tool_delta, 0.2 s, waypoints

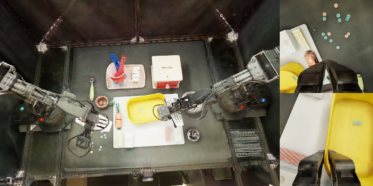R 105 925 220, -53 83 -16, -32 -2 95, 5. L -187 855 172, 4 100 -1, -95 4 30, 0. Camera 976, -1 93 36, 100 1 0

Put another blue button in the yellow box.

R500500500500500500495 L512498509498500502519
